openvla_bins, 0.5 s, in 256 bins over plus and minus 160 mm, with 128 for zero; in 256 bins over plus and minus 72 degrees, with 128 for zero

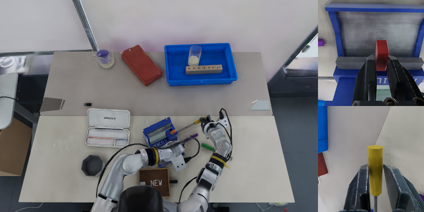R 204 70 1060, -20 -33 92, 32 87 38, 16. L 42 200 992, -10 22 97, -89 42 -18, 12. Camera 1039, 0 -42 -91

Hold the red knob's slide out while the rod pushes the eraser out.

127 128 128 128 128 128 0 129 130 127 128 128 128 0
